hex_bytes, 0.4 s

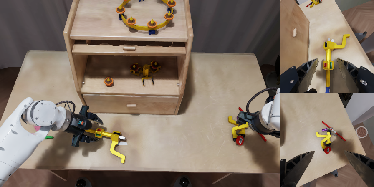R 407 746 302, 10 97 23, 92 0 -39, 88. L -163 795 314, 58 81 8, -19 23 -96, 57. Camera 861, 0 85 52, 100 0 0

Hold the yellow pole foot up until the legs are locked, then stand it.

7F585B8347FB7848420008098078297867E88425D0
